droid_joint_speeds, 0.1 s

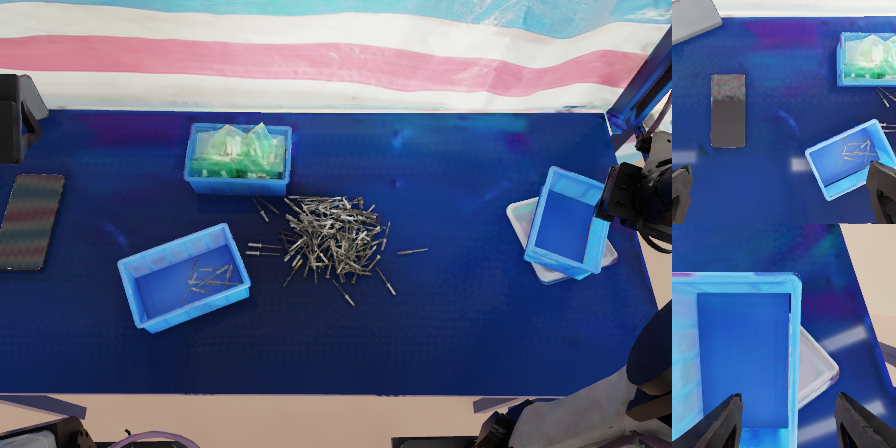R joints -36 98 68 -44 -4 -13, 304 -432 95, 27 -10 -96, -38 -93 -1, 47. L joints 13 75 91 -80 7 11, 276 273 301, 46 -2 -89, 0 -100 2, 90. Camera 3 -16 690, 43 -6 -90, -2 -100 6

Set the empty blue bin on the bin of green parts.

[-0.01, 0.03, -0.06, 0.09, 0.00, -0.01, 0.49, 0.00, 0.00, 0.00, 0.00, 0.00, 0.00, 0.00]
